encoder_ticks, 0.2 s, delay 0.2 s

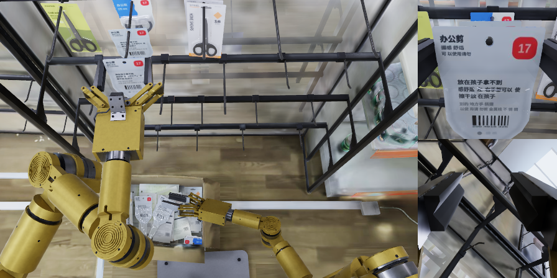R joints -104 97 84 -77 87 46 112, 326 99 600, 31 93 -20, -61 36 71, 44. L joints -23 110 -26 -87 -20 133 -74, 494 111 1250, 98 1 -17, 1 -100 0, 83. Camera 68 -50 1909, 35 -1 -94, -5 -100 -1
867,3154,3001,1172,3042,2577,3325,44,1786,3295,1752,1053,1824,3556,1207,83

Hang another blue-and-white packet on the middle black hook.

867,3154,3001,1172,3042,2577,3325,45,1759,3260,1793,1032,1749,3535,1150,70
